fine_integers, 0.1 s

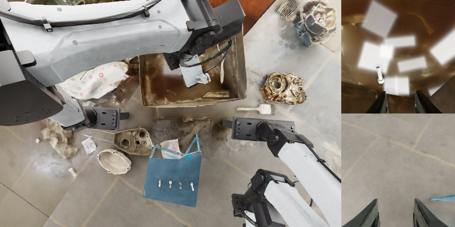R -335 -277 346, -81 3 -59, 3 100 0, 34. L 220 5 463, 21 12 -97, -53 85 -1, 29. Camera 39 5 933, -1 3 -100, 7 -100 -3
-33461,-27652,34637,-389,-22017,-171,3408,22030,511,46340,-8041,27895,771,2853

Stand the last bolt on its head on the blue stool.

-33461,-27652,34637,-389,-22017,-171,3470,24970,19,45394,-8300,26791,734,2814
